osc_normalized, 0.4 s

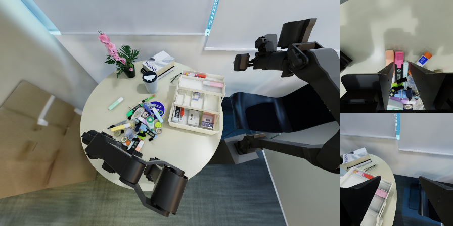R 352 -254 285, 77 -4 -64, -7 -100 -2, 86. L 116 375 49, 0 0 -100, 63 78 0, 33. Camera 12 182 652, 41 -10 -91, -23 -97 1

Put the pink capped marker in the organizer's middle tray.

[-0.009, -0.096, -0.003, -0.003, 0.000, -0.070, -1.00, 0.000, -0.001, -0.126, 0.000, 0.000, 0.000, 0.23]
